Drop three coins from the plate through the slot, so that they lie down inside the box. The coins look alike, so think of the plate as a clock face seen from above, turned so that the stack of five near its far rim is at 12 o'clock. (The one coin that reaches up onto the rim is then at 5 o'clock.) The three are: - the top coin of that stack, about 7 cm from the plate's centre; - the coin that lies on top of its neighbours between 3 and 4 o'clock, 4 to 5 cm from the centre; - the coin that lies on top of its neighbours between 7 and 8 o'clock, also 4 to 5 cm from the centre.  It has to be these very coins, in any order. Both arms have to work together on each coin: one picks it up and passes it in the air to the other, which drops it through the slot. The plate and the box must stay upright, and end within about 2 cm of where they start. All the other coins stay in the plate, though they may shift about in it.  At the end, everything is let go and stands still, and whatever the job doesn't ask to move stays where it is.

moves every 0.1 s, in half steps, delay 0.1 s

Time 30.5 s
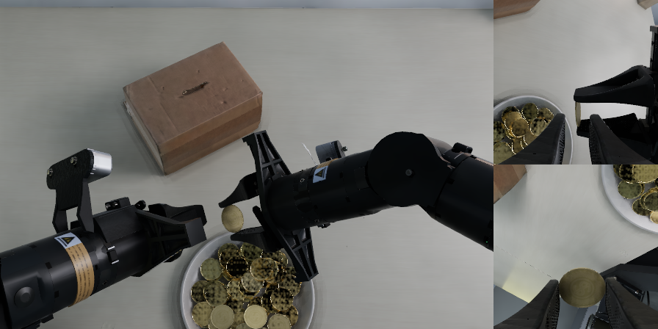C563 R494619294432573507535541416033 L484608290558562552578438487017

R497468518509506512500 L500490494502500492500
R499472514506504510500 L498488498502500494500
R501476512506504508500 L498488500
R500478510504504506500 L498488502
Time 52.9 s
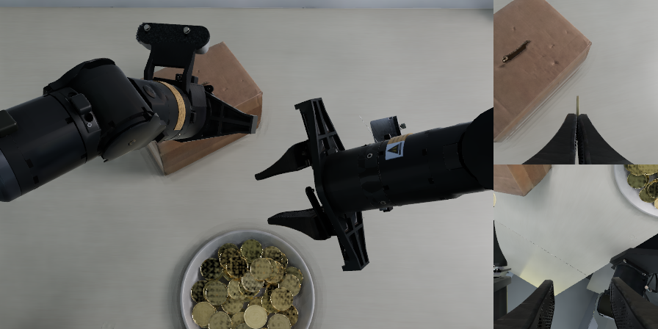C563 R505604294428569512530546416041 L486615332525582551594492467000

L479526565485538531500
L479526561485542527500
L481524559485546519500
L481522557485548515500
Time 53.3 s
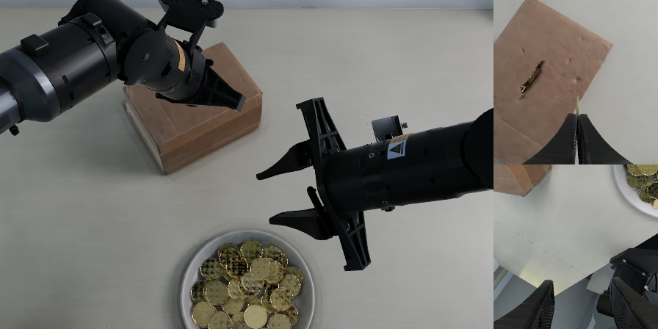C563 R505604294428569512530546416041 L483619342522589541586502450000

L482520555488550509500
L482518551490550504500
L484518545494548500500
L486516539496544498500
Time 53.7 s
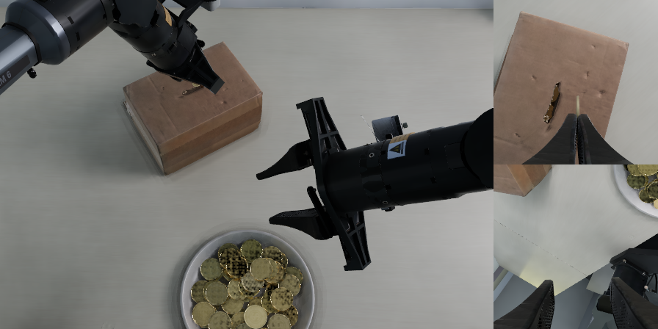C563 R505604294428569512530546416041 L480622353527592529570502428000

L489514529496536496500
L493516516498524496500
L498518504498514498500
L500518500498508498500
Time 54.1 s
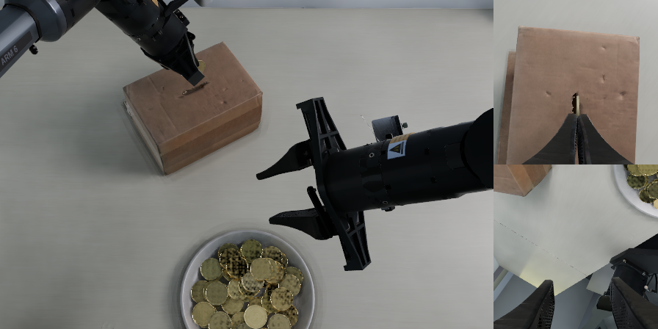C563 R505604294428569512530546416041 L478626359533592522555500417000

L500518500
L500520500
L498522500498504498500
L498524500
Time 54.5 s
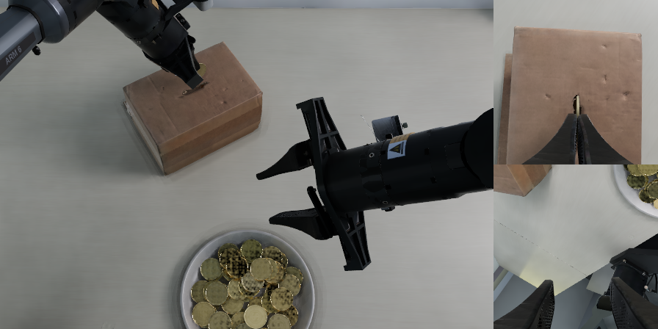C563 R505604294428569512530546416041 L478628359534592521553500415000

L498518498
L500512498
L500506496
L500504496
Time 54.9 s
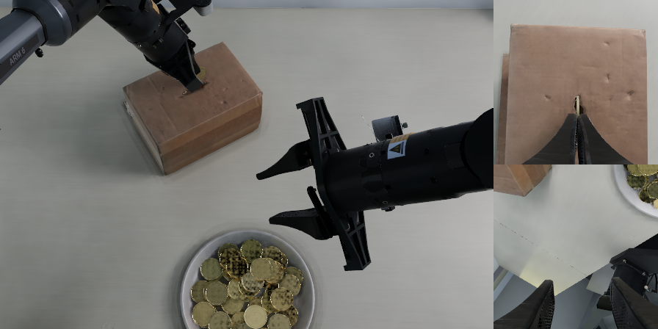C563 R505604294428569512530546416041 L478630360534592521552500415000

L500504496
L500504496
L500504496
hold
hold
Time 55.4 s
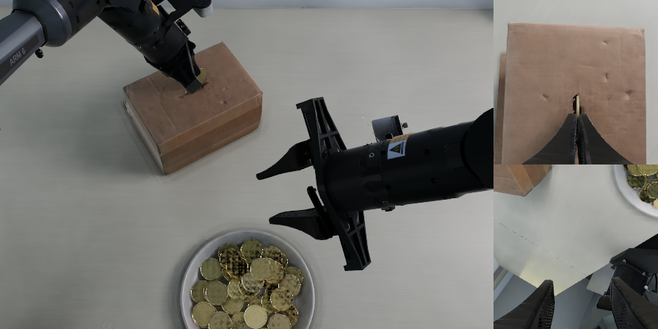C563 R505604294428569512530546416041 L478630359535592520552499415000

hold
hold
L498506500
L498514500
L498518500
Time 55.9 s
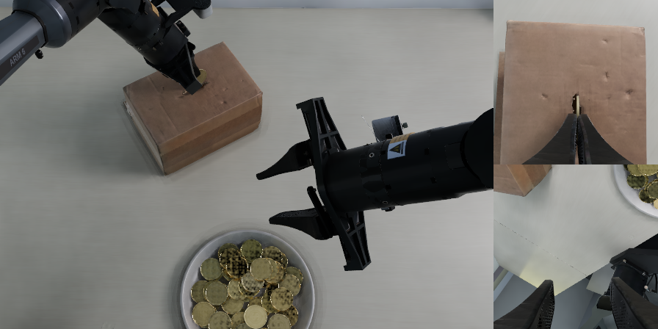C563 R505604294428569512530546416041 L478631359535592520552498415000

L500518500
L500516502
L500516502
L500518500
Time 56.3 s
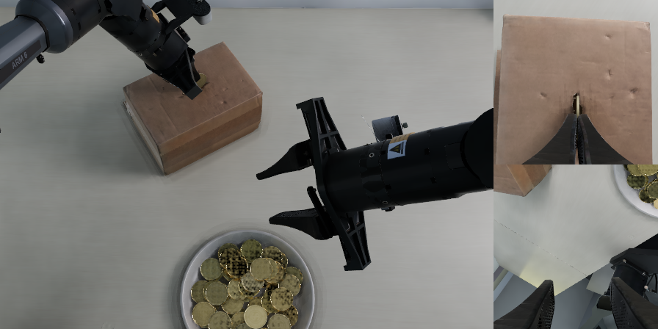C563 R505604294428569512530546416041 L477633359535591520552499415000

L500516500
L500512500
L500508500
hold
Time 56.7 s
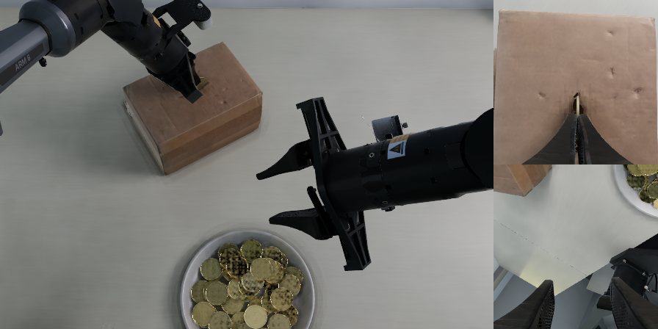C563 R505604294428569512530546416041 L477635359535591520552499415000

hold
L500502500500500500518
L500502500500500500518
L500502500500500500511
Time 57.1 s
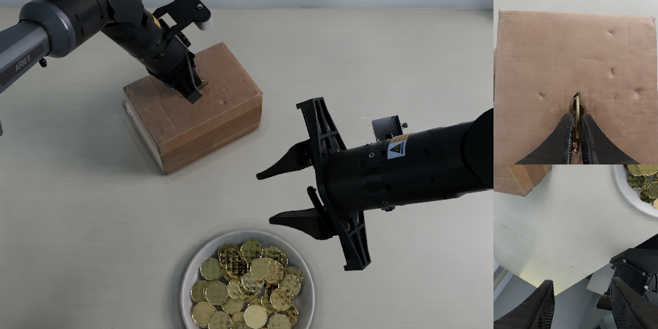C563 R505604294428569512530546416041 L477636359535591520552499415011

hold
hold
hold
hold
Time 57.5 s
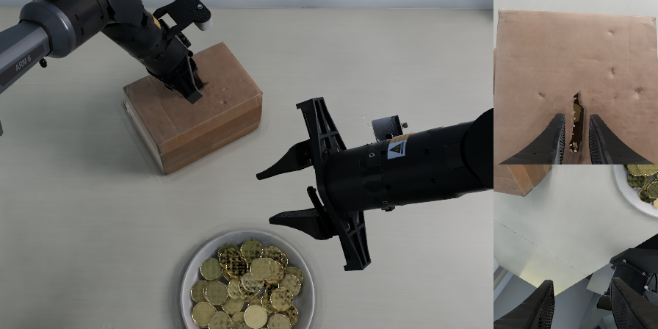C563 R505604294428569512530546416041 L477636359535591520552499415017

hold
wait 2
L500468500508500498500
L502436502516500495500
L502408500522500491500
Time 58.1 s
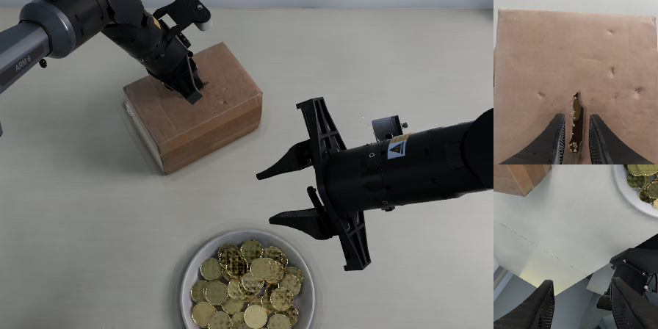C563 R505604294428569512530546416041 L477634359536591521552500415017

L502388500526500491500
L502418498518500493500
L500452498510500496500
L500476500
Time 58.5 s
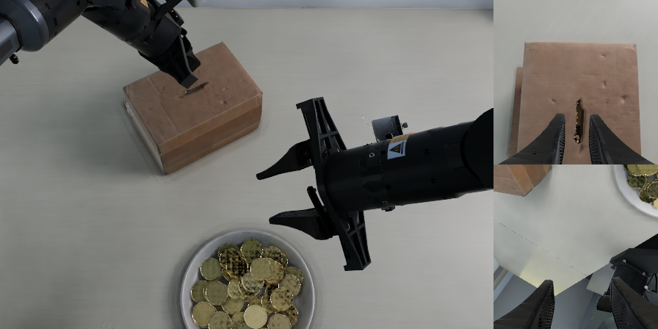C563 R505604294428569512530546416041 L478622359539587530552506415017

L500482500
L502482500
L502482500
L502484500
L502488500
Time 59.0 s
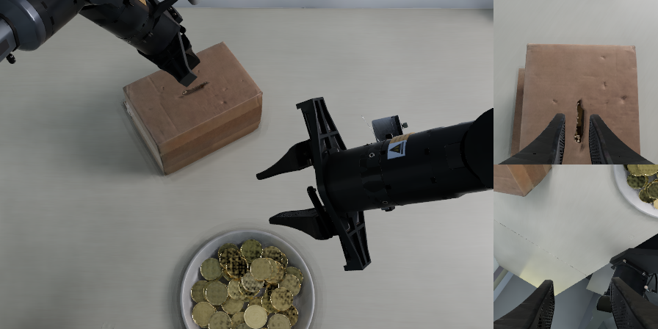C563 R505604294428569512530546416041 L477621359539587530552506415017

L502492500
L500496500
hold
hold
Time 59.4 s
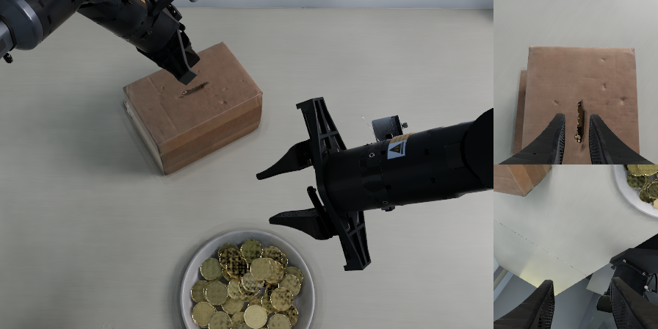C563 R505604294428569512530546416041 L478620359540586531552507415017

hold
hold
hold
hold
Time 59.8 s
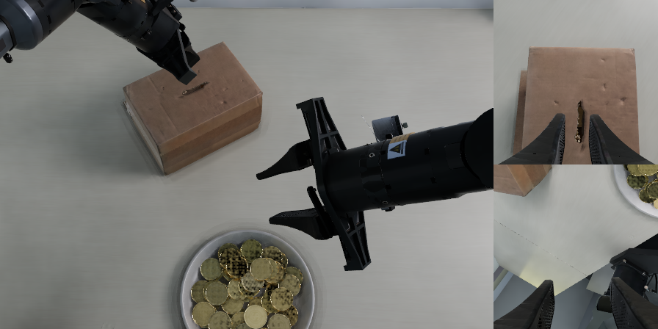C563 R505604294428569512530546416041 L478620359540586531552507415017

hold
hold
hold
hold
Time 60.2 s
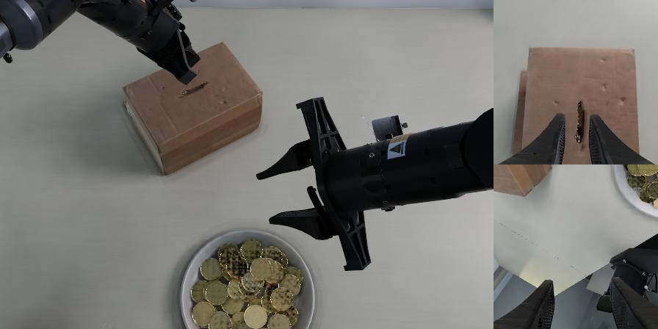C563 R505604294428569512530546416041 L478620359540586531552507415017

hold
hold
hold
hold
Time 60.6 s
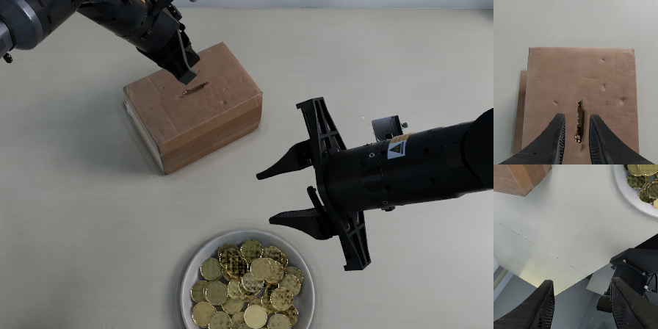C563 R505604294428569512530546416041 L478620359540586531552507415017

done
